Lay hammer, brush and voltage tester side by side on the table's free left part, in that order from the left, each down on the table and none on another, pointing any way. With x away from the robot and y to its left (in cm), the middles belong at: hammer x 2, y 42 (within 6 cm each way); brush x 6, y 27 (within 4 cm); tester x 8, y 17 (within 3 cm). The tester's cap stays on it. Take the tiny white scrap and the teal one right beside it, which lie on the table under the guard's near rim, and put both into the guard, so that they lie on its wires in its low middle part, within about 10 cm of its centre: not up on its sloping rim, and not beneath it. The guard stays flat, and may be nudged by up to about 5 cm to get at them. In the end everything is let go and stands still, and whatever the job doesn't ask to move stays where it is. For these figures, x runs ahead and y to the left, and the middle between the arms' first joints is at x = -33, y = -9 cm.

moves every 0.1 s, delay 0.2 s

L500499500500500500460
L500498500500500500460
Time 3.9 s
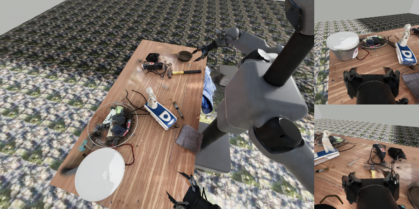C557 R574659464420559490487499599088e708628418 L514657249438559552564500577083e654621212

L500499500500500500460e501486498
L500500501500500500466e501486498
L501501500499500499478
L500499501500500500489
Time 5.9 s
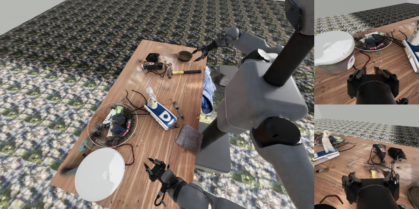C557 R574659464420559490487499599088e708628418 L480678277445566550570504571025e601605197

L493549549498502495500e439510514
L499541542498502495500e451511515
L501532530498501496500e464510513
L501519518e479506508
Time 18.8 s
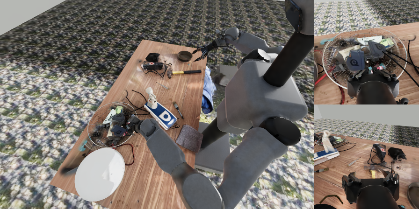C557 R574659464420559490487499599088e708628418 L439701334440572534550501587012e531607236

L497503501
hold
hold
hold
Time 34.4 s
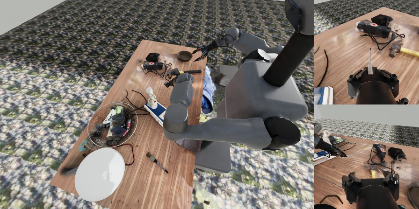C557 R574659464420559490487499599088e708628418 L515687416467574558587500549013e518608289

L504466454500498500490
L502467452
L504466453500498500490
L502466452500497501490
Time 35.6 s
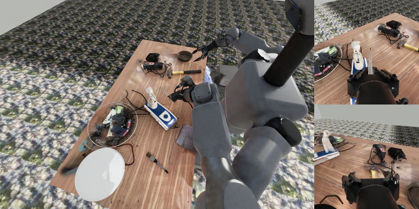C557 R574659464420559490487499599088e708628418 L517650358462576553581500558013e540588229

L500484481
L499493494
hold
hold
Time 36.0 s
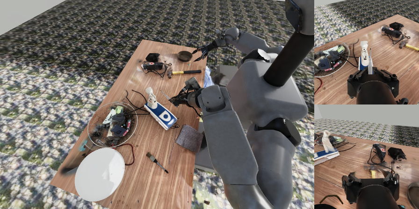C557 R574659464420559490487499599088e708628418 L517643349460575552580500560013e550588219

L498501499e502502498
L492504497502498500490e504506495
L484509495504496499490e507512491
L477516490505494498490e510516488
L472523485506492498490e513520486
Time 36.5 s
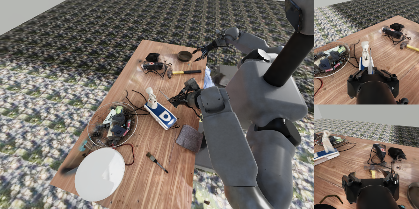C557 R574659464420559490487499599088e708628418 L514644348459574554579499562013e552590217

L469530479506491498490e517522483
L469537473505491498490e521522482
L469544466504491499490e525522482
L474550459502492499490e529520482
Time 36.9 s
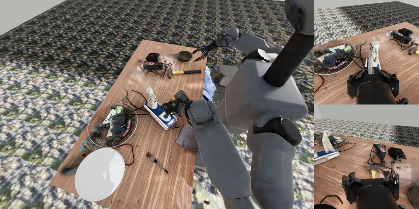C557 R574659464420559490487499599088e708628418 L501654340453569555571493570013e558598211

L481556454501493499490e532517482
L489558451499494500490e533513484
L499561448497495499490e534509485
L508559449496497498490e534505487
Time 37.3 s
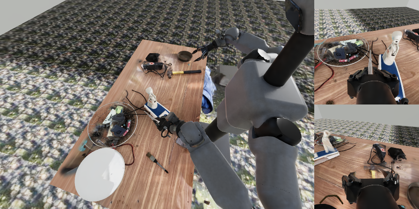C557 R574659464420559490487499599088e708628418 L491673323446567552565493576013e570604204

L515557450495499498490e532502489
L520552454495500498490e530499491
L524545460495501498490e526497494
L523537467495502498490e521496495
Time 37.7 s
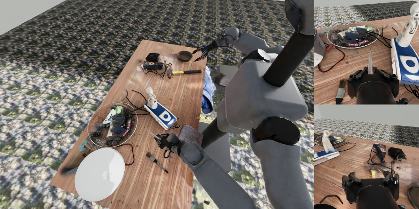C557 R574659464420559490487499599088e708628418 L496695304446570547564498577013e582606199

L520527476497501498490e515497497
L512516485498501498490e509498498
L506507494e504499499
L501502498
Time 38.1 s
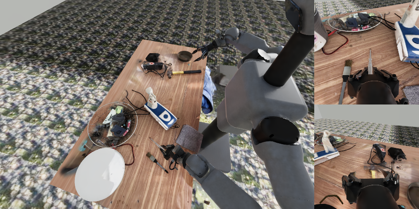C557 R574659464420559490487499599088e708628418 L503706294449574544566500575013e589605198

hold
hold
hold
L500500500500500500540
L500499500500500500540
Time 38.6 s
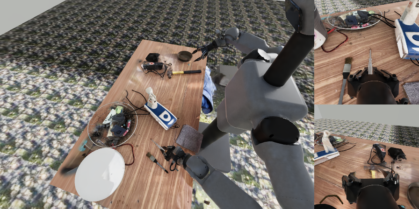C557 R574659464420559490487499599088e708628418 L503706294449574544566500575013e590605198

L501487502500500500537
L502475505500501500518
L508464522501507501506
L514461536501512501500e508506499
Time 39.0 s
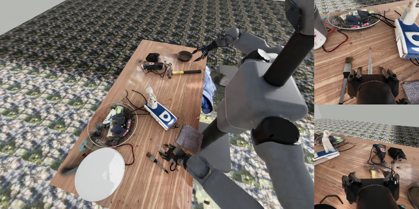C557 R574659464420559490487499599088e708628418 L504702294450575544566500575055e592605197

L515465539500513501500e499507500
L513471536500512501500
L508484522501507501500
L502493509
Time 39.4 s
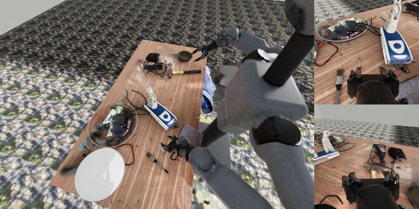C557 R574659464420559490487499599088e708628418 L510690307458575551578501563056e594606197

hold
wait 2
R497510503500501498500e498496506
R490535511499502494500e493488520
R486567517498504488500e486478536
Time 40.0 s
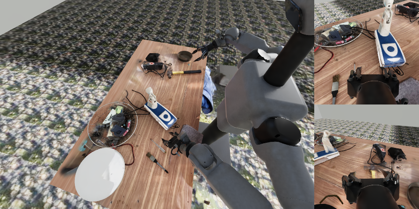C557 R573662465421561491488499599088e706625423 L511688310458574553579501561056e592606197

R492587519499505484500e480474542
R502586514501504484500e479476538
R507561508501503488500e485484525
R505528502500501494500e493493511
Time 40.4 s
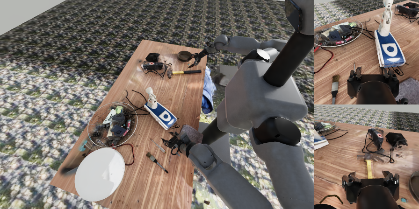C557 R570689472432573496494499600088e702620432 L511688310458574553579501561056e592606197

R502507500
R501502500
hold
hold
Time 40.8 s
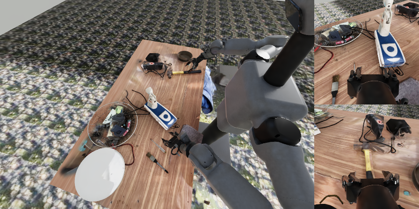C557 R571696472436577497494500600088e697617439 L511688310458574553579501561056e592606197

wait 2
R490512501499498500500e490501512
R472532501499495500500e470501533
R468536502500494500500e464501537
R484520502500497499500e480500519
R497505503
hold
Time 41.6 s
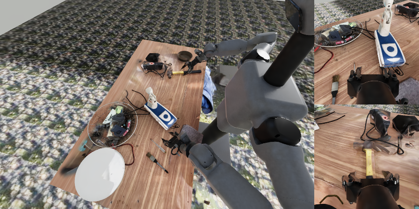C557 R562707472437577492488500599088e689617447 L511688310458574553579501561056e592606197

hold
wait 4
R500500500500500501460
R500500500500500500460
R501500501500500500460
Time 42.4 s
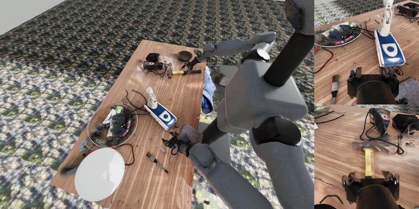C557 R561707473436577492488500599069e688617448 L511688310458574553579501561056e592606197

R500499501500500500460
R499499500500500501460
R500500500500500500465
R500500499500500500469
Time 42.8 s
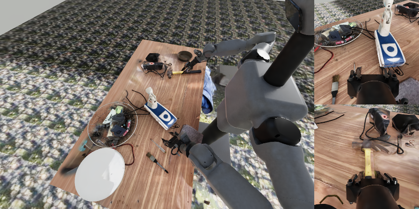C557 R561707473436577492488500599031e688617448 L511688310458574553579501561056e592606197

R500500499500500500469
R500500499500500500469
R500497499
R500493499
R499475489500495500490
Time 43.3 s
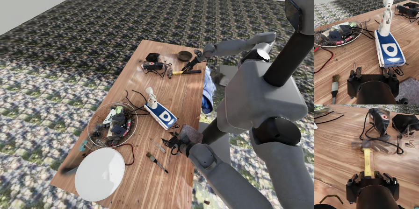C557 R562707473437577492489500599031e689617447 L511688310458574553579501561056e592606197

R496458478501490501490
R492456466501485503490e504483499
R494465459501482502490e500481502
R496474461500483501490
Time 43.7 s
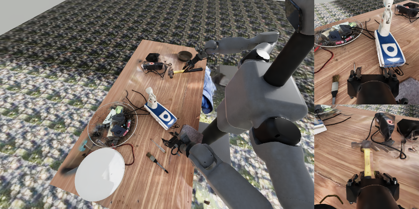C557 R562695465438577485477500597031e690614446 L511688310458574553579501561056e592606197

R495476467500485501490
R496485483501492501490
R496492495501497501490
R498497500
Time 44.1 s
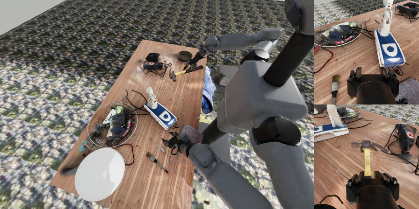C557 R561688452442577473458501591031e690610447 L511688310458574553579501561056e592606197

R498497500
R498498500
R498498500
R498498500
R498498500
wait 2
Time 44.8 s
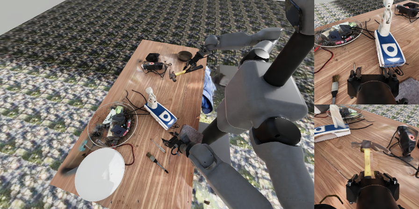C557 R560687453442577473458500591031e689610448 L511688310458574553579501561056e592606197

hold
R496504492501496500490e495497505
R489515470503484500490e477490519
R485530438503470498490e455485535
R491541412501461497490e437486541
R503543402498459498490e431492537
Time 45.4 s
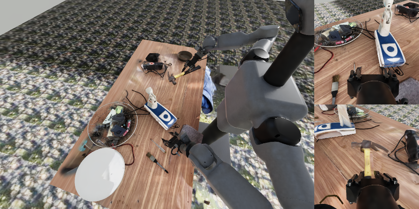C557 R555692441449578464439496579031e680608454 L511688310458574553579501561056e592606197

R515537411496464498490e438499527
R517524440496477498490e458502515
R510510475498491499490e484502505
R503503496
